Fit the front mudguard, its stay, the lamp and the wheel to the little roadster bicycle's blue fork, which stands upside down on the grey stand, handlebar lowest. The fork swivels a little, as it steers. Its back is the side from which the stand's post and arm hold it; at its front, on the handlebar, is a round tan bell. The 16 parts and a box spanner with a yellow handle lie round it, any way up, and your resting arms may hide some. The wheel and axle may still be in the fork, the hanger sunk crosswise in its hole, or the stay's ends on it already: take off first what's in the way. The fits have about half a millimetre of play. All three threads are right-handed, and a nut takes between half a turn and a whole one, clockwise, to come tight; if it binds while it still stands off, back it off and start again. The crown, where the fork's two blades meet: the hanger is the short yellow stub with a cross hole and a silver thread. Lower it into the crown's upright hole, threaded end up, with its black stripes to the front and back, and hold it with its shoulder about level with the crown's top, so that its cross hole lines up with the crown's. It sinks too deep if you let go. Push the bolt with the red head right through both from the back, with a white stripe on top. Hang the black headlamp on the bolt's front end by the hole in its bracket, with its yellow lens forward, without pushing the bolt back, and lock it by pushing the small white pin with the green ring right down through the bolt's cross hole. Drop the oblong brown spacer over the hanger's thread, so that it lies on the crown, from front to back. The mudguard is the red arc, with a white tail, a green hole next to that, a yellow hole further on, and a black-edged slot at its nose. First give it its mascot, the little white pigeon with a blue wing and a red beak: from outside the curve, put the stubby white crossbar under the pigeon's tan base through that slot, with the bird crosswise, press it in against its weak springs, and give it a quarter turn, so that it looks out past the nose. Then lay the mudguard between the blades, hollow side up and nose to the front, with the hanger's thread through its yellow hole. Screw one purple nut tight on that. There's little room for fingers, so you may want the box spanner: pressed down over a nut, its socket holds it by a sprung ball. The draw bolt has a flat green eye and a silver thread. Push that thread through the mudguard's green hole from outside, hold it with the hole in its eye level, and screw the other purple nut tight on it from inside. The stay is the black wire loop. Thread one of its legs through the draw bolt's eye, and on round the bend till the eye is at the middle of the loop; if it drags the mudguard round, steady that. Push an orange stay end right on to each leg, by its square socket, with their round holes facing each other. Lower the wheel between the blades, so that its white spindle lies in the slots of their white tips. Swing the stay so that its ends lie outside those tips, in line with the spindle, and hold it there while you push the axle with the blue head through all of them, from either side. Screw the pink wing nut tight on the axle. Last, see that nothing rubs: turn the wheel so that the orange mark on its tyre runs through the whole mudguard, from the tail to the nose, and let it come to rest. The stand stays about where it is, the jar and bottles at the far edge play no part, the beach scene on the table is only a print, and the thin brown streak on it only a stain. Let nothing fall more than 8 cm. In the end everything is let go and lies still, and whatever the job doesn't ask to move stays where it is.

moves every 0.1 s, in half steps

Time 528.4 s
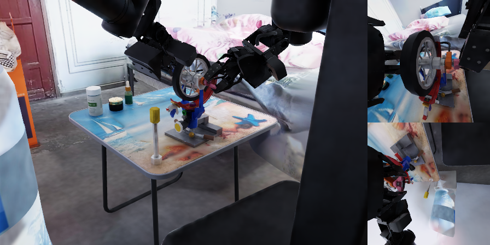C524 R519571469417552478458417463040e623500528 L494570501532566568449572454019e450489393

R502500500476500525490 L503504494522500473490
R502502500476500525490 L503504494522500473490
R502502500478500525490 L503504496522500475490
R500502502478500525490 L501504496522500475490
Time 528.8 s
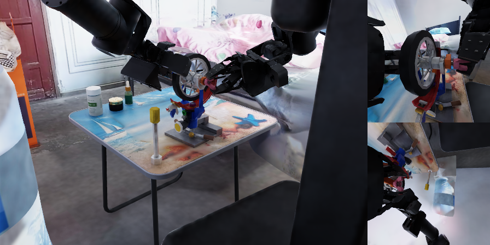C524 R519570469410530470476406478040e626502526 L494570501543547577464587467019e451494390

R500502502476502525490 L500504498522500473490
R500502502476502525490 L500504498522502473490e509520511
R500502502476500525490 L500504498522500475490e510522517
R500502502476500525490 L500504498522500475490
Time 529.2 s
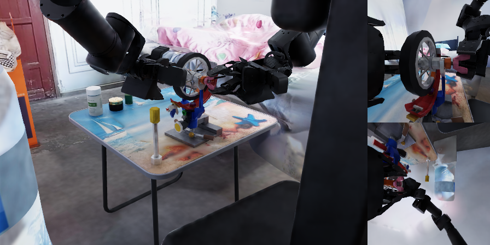C524 R519569469406506467495400495040e625507523 L494569501550523583482597484019e453498392

R500506500479500523490e493538479 L500508498522500475490
R502506500479500523490e489540476 L498508498522500475490
R502506500486502514490 L498508498510500485490
R500508500 L498510498
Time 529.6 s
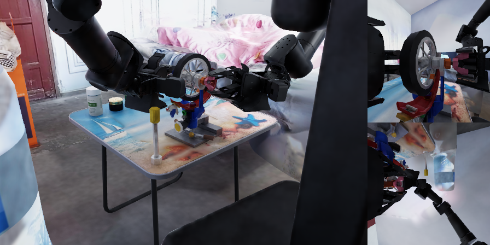C524 R519569469406490467508401506040e623513520 L494569501552506585496600495019e456504395

hold
hold
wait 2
R502500498 L500500500
R500500498
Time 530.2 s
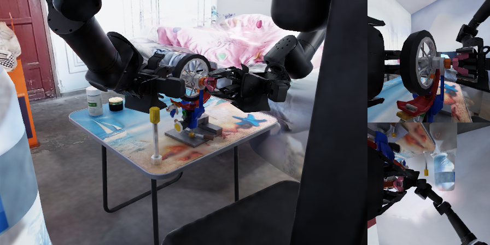C524 R519569469406490467508401506040e623513520 L494570501552507585496600495019e456504395

L500498500500500500519
L500498500500500500519
L500498500500500500517
L500498502502500500506
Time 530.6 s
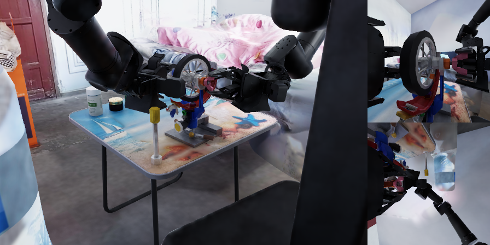C524 R519569469406490467508401506040e623513520 L494570501552507585496600495037e456504395

hold
hold
hold
hold
L500500500495500507500
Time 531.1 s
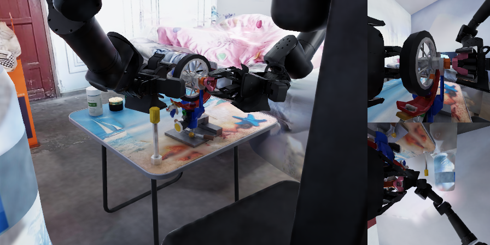C524 R519569469406490467508401506040e623513520 L494570501552508585495600494037e456503395

L500500500488502513500
L500494500488502515500
L502494502488502515500
L504498501481502520500
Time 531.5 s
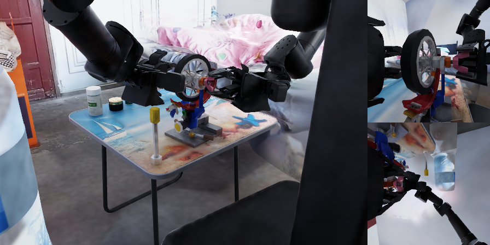C524 R519569469406490467508401506040e623513520 L494571501551523583483597484037e454499393

L504496501478502527500
L502490500478500529500
L504490501476502527500
L506490501476502527500
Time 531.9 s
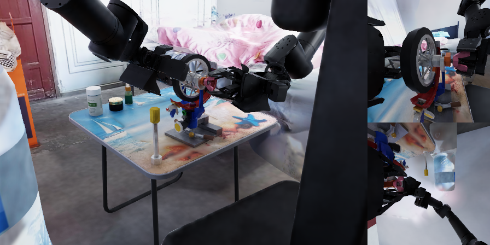C524 R519569469406490467508401506040e623513520 L494571501545544577466589469037e451493392

L504490503476500529500
L506492501476500529500
L508492501476502527500e494460529
L508492501476502527500e497460538
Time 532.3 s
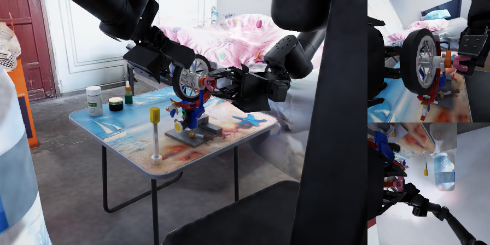C524 R519569469406490467508401506040e623513520 L494571501531569566447570452037e450486396

L504494501476502529500
L504496501476502529500
L504494501476502529500
L504494501476500529500
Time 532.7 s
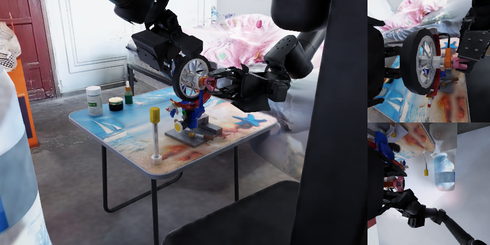C524 R519569469406490467508401506040e623513520 L494571501515585551434547441037e451481405

L504496501476500529500
L504498501476502529500
L502496502476502529500e525466570
L497496504476500529500e531466573
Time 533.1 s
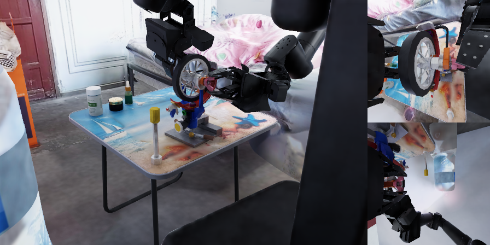C524 R519569469406490467508401506040e623513520 L495571501497594535427521435037e456476418

L496498501474500531500
L496500501474500531500
L497498504476500529500
L496498501476500529500
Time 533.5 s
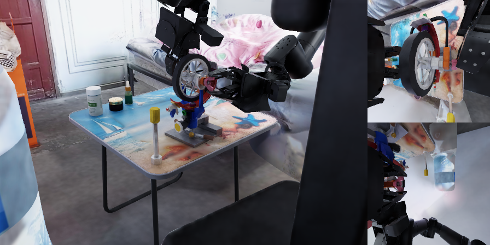C524 R519569469406490467508401506040e623513520 L495571501476596517425493434037e464472432

L496498501476500531500
L496498503476500531500
L496500503476500529500
L494500503485498518500e529518526
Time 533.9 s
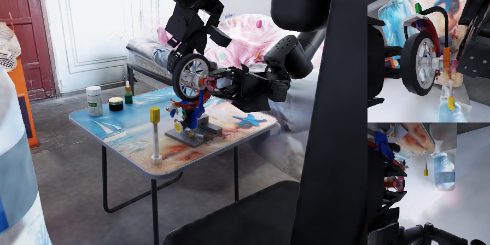C524 R519569469406490467508401506040e623513520 L494570501457590502429467438037e474472443

L496502499495498505500e506518503
L498502498500498500462
L500500500500500500462
L500500500500500500473
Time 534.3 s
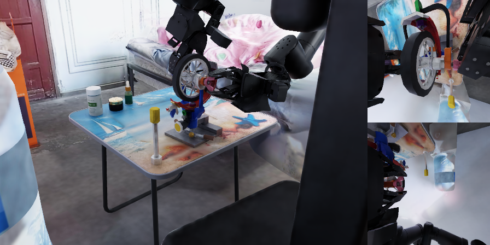C524 R519569468406490467508401506040e623513520 L494571501456590500430466437021e474474443

L500500498498500500480
L500500498498500500480
L500500498500500500480
hold
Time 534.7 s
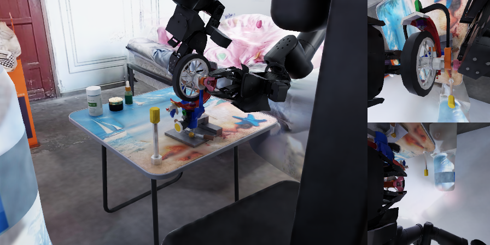C524 R519569468406490467508401506040e623513520 L494571501456590500430466437021e474474443

hold
hold
hold
R500500500500502500490 L502500500505500493490
L502500502510500485490
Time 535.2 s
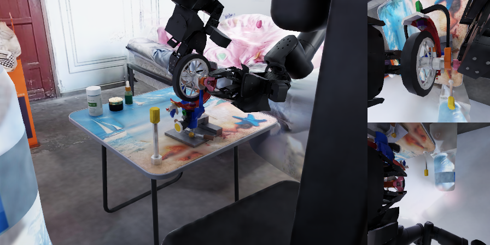C524 R519569469406490468508401506040e623513520 L494571501459591502429470437021e472474441

L502500500517500478490
L502500500522500475490e447514444
L502500500524500473490e448518438
L502500498524500473490
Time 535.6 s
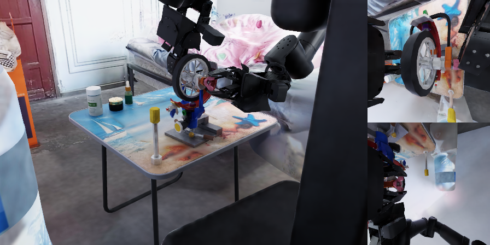C524 R519569469406490468508401506040e623514520 L494570501476596517425493434020e463476430

R500500500 L502500498524500473490
L504500499524500473490
L504500499524500473490
L504500499522500473490
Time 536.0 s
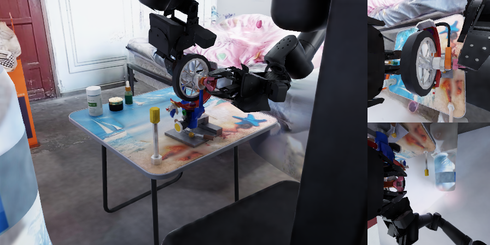C524 R519569469406490468508401506040e623513520 L494570501494594533427519435020e456478418

R500500500 L502500498522500473490
L502500498524502473490
L502500500524500473490
L502500500522500475490e488506456
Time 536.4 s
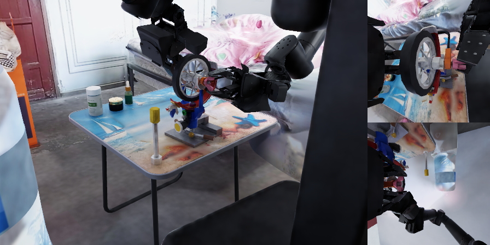C524 R519569469406490468508401506040e623513520 L494570501510588547432540439020e452481408

L502500500524500475490e489506460
R498500500 L500500500524500473490
L500500500522500473490
L500500500522500473490
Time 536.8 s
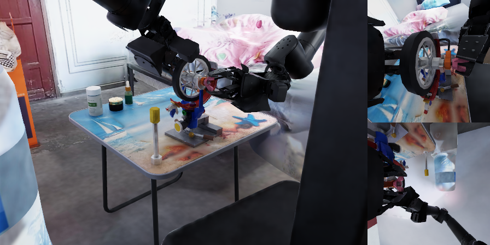C524 R519569469406490468508401507040e623514520 L495570501528573562443565449020e450484399

L500500500524500473490
R498500502 L500500500524500473490
L500502500522500473490
L500502502522500473490
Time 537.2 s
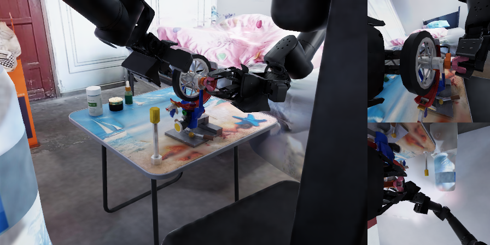C524 R519569469406490468508401506040e623514520 L495570501541555573458582462020e450489393

L500502502522500475490
L500500502524500475490
L500500502524500473490
L498502502522500473490
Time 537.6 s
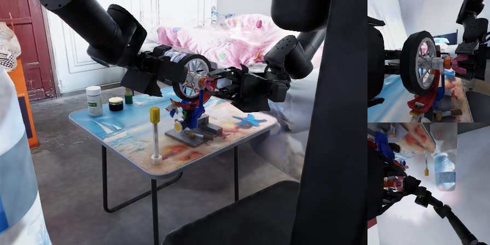C524 R519569469406490468508401506040e623514520 L495570501549536580472593475020e452494393

L498502502522500473490
L498502502522498473490
L498502502522498473490e516530528
R500500502 L497502504522500473490e520532535
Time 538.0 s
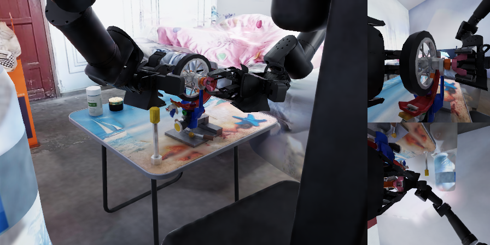C524 R519569469406490468508401506040e623514520 L495569501553512584492599491020e454501396

L497504504512500485490
L497502504
L500500500
hold
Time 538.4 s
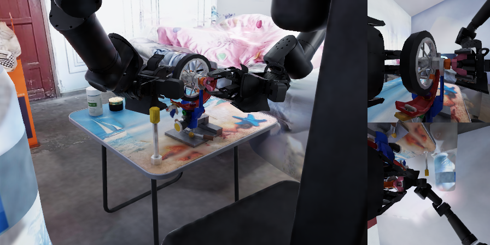C524 R519569469406490468508401506040e623514520 L494569501554504584498600497020e456503398

hold
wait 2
R500500500
R500500498500504500490
L500500500500500500518
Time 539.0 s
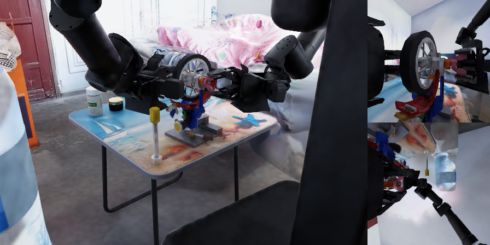C524 R519569469405490469508401506040e623514520 L494569501553504584498600497021e456503398

L500500500500500500518
L500500500500500500516
L500502500500500500506
hold
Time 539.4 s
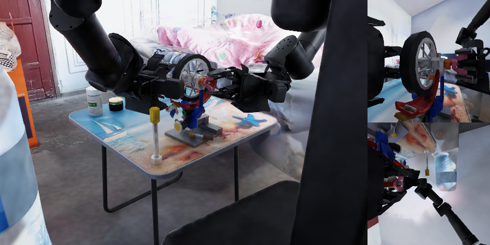C524 R519569469405490470508401506040e623514520 L495569501553504584498600497037e456503398

hold
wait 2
L500502500495502505500
L500502500490502511500
L500500500488502515500
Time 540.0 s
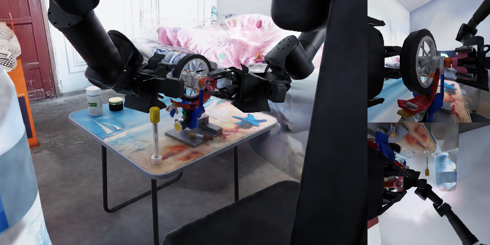C524 R519569469405490470508401506040e623514519 L494571501554511584493599492037e455501397

L502496500488504515500
L502492500483504520500
L500494500480502528500
L502488502480500530500
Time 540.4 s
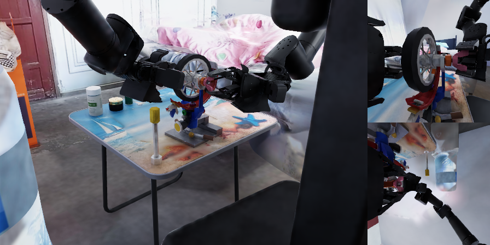C524 R519569469405490470508401506040e623514519 L494572501551531580476595478037e452495395

L506488501478500527500
L506488501478502527500
L504490503478502527500
L502490502478502527500
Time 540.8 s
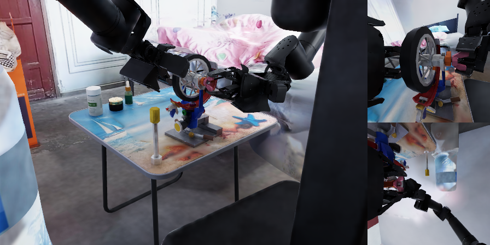C524 R519569469405490470508401506040e623514519 L494572501542555573458582462037e450488396

L504490503478502527500e495456524
L506490503478502527500e498456532
L504492501478502529500
L504494501478500529500
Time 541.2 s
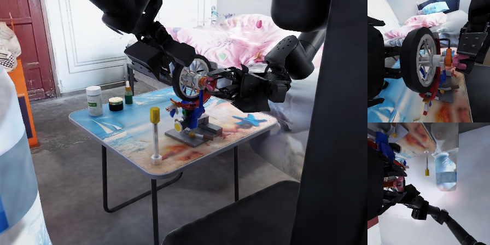C524 R519569469405490470508401506040e623514519 L494571501528574561442564450037e450481401

L506492503478500527500
L506492503478502527500
L504494503478502527500
L504494503476502527500
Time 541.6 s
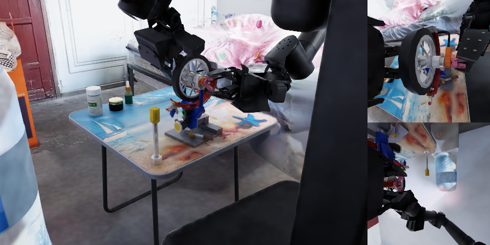C524 R519569469405490470508401506040e623514519 L494571501514586549432545441037e452476409

L502494502476502529500e524464564
L497494506478500529500e529464567
L496496503478500529500
L498496502478500529500
